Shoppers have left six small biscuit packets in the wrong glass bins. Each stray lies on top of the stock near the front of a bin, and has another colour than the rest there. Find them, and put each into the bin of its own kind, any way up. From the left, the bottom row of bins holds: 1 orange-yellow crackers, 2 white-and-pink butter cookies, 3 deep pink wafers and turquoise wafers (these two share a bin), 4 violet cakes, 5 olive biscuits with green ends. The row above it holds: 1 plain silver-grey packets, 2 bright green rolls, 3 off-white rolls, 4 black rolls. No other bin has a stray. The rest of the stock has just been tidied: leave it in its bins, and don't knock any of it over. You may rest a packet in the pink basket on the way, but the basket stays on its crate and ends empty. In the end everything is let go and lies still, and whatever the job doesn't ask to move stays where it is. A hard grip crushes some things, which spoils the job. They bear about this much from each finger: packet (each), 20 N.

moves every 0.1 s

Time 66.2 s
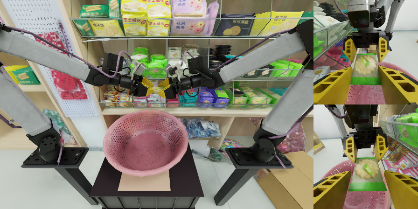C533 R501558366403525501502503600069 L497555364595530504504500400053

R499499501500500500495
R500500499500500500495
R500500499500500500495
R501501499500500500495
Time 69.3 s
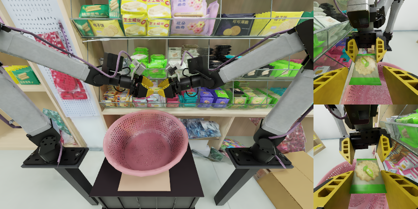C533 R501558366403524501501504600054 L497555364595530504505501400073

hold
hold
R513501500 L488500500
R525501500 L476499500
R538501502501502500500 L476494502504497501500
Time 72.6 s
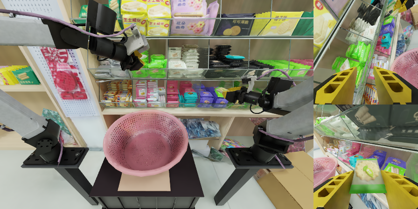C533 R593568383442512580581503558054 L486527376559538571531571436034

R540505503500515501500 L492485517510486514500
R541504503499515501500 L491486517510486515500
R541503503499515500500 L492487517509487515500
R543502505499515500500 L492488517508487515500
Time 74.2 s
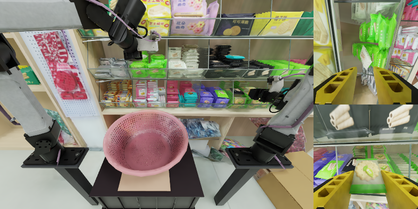C533 R641573393496515599600504503054 L480522389510539592508591460034

R536508516499514498500 L494508517502488513500
R531507516499512498500 L494509515502489512500
R525506516500510497500 L493507512502491509500
R520505516500508498500 L493503511502491507500
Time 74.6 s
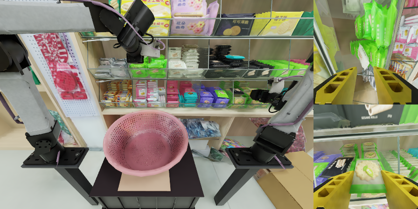C533 R649576397506517598600504493054 L480526391500539592499592461034

R516503514500507498500 L494500511502492505500
R513501513500505498500 L495499510502493503500
R511501512501504498500 L495500509502494502500
R510502513500503498500 L495499509502495501500
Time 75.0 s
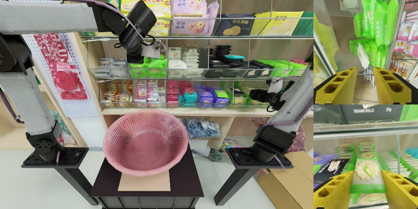C533 R651578400509517598600503490054 L479526391497539592497592461034

R509503513500503499500 L496499509502495501500
R508502513 L497499508502495501500
R508501511 L497499508502495501500
R507501508 L498499507502496500500
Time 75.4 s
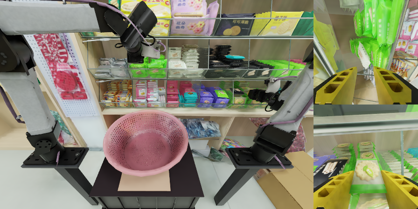C533 R651579402509517598599503490054 L479526393495538592498592461034

R507500506 L498499504501497500500
R506499506500502499514 L499498502
R506500506500502499510
R506500505500502499505
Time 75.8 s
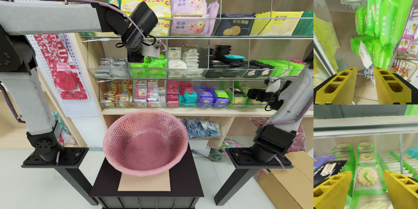C533 R652578403510517598599502489065 L479525394493537592499593462034

R505501504
R503502502
R501502501
hold
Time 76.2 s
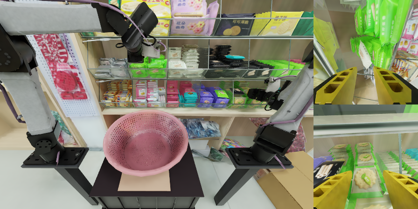C533 R653578403512517598599502488065 L478526394492538592499593462034

hold
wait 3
R499496488 L499507509499500500500
R498493477 L498514519497500500500
R492485467 L498515522497501500500
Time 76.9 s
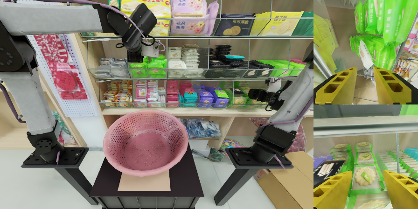C533 R653577401513517598599502487065 L477526397490538592500592462034

R486479461501499500500 L502516520497502500500
R482478464 L506514514497504500500
R475480471500497501500 L508512512497504500500
R470482477499497502500 L507512512498504501500
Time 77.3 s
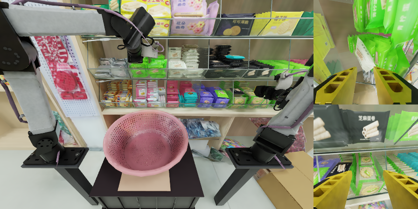C533 R649566391514511598599499486065 L476528402490539591501592461034

R466481480499497503500 L506511512498504501500
R476492486498497504500 L506507508498504500500
R474495488498497506507 L507506504499504500500
R472497488498498508507 L507505501499504500500
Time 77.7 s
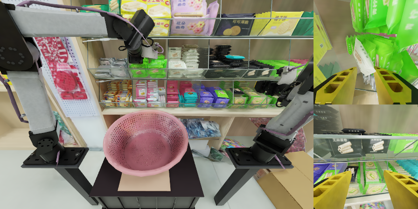C533 R642557387512507599599496488069 L476530405490540591500592460034

R466488485500498507500 L507505500499503500500
R475491488500499505500 L506505500499503500500
R478495490498500507507 L506505500499503500495
R477498492497500508507 L505504500499503500495
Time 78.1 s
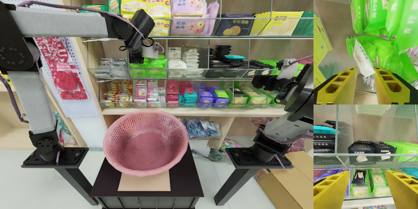C533 R632549384509502600600496491076 L477530405492540591500592460031

R472493491497499508500 L503504500499502501495
R480491492499500505500 L502503499
R481490495498500505500 L500501500500500501495
R480486498497501505500 L500499500500500500495
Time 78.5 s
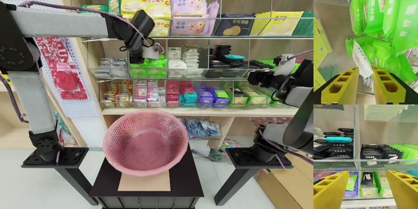C533 R623543383505501600600498495077 L477530405493541591499591459025

R472479498498500504500 L500498501500500500495
R482483496499501503500 L500498501500500500495
R485484498497503503500 L500496501500500500495
R484488501494503504500 L499493501500500500495
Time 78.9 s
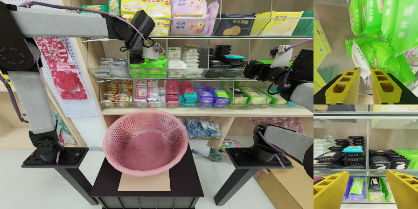C533 R614535383501499600600498499077 L478531405493541591498591459019

R476482502494502503500 L499491501500499500495
R485484499496503502500 L499491501500499500495
R494489502494507502500 L499489500503499499508
R498495506492509502500 L497488497505499499500
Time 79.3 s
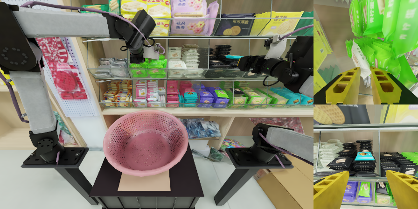C533 R606528384498502600600499502077 L478530405493541591498591459019

R494494509492508502500 L497486497507499499500
R496495508493508501500 L496485496508499499500
R502496505494509501500 L495483496507499499500
R506497502496508500500 L494482496506499498500
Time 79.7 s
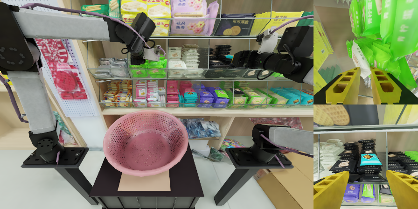C533 R602526388501508600600500499077 L479531406493537592496593462019

R506497502496508500500 L494479494507498498500
R505498503496507500500 L493478491509498498500
R502497504497506501500 L493476489510498498500
R503497504497506501500 L493473487511498497500
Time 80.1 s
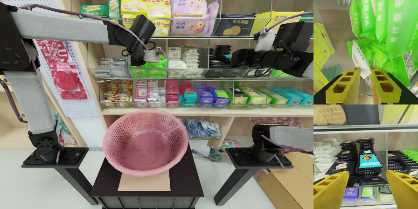C533 R602526391505512599600500495077 L479531404493534594495594466019

R503496504497505501500 L493471488512498496500
R503495502498505501500 L492472490511498496500
R503496500499504500500 L492474493509497496500
R503497497 L492475495507497496500
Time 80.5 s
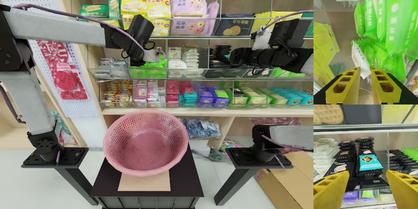C533 R601526392508514599600500492077 L479529403493528596494596472019

R504497496 L492477495505497496500
R504497496 L492480495504498497500
R503496496 L492480495504498497500
R502497497 L493482495504498497500
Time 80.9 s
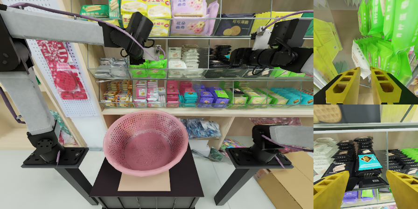C533 R602526392509515598600500491077 L478526402492526596496596474019

R502498498 L495487497503498497500
L498494499
hold
hold
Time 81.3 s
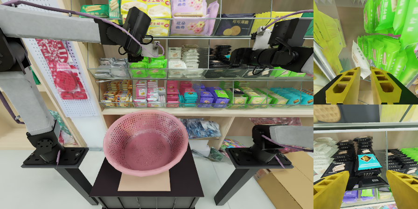C533 R602526392510516598600500490077 L477523401491524597498597476019

L502501500
L502501501
L502501501
L502501501
L502501501
L502501501
L502502500
L501503500
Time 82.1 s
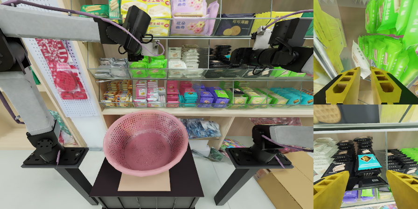C533 R602526392510515598600500490077 L477523401492523597499597477019

L501504500
L501504500
R501500509498501501500 L502503498497503502500
R502500518497503502500 L503502495495506502500
R503501524497504502500 L505499491492509501500
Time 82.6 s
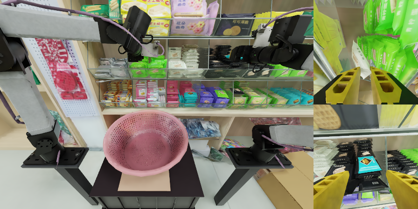C533 R602524394511516598599501489077 L477523401493525596497597474019

R504509528496504502500 L506497489491511500500
R504509523498503502500 L507496485490513500500
R504504520 L507497483489514501500
R503494511503502501495 L510496477488516501500
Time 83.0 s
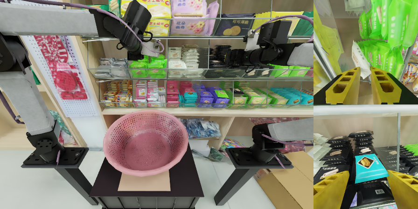C533 R603530401512523597599501487077 L480524398502534594492594466019

R502492507504501500495 L513493472488517501500
R503494505503501500495 L521493467489518501500
R503497505503501500495 L527495464491518501500
R503498506503501500495 L528499467492516502500
